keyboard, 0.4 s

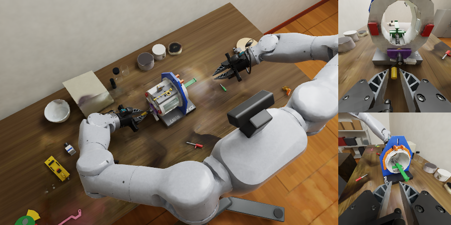R 206 960 617, -85 46 -25, -29 0 96, 16. L -122 1074 482, 68 54 49, 59 0 -81, 24. Camera 1134, 0 91 42, 100 0 0

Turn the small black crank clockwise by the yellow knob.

L> f1 x24
